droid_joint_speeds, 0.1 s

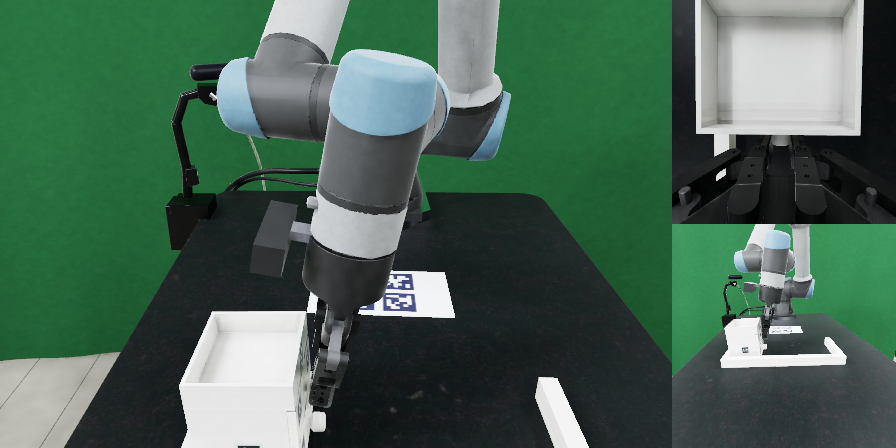R joints -198 -67 110 -136 -99 73, 565 -85 83, 0 -17 -99, -100 2 -1, 18. Camera 988 -61 444, -91 -2 -42, -3 100 0

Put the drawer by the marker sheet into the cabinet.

[0.00, 0.00, 0.00, 0.00, 0.00, 0.00, 0.96]
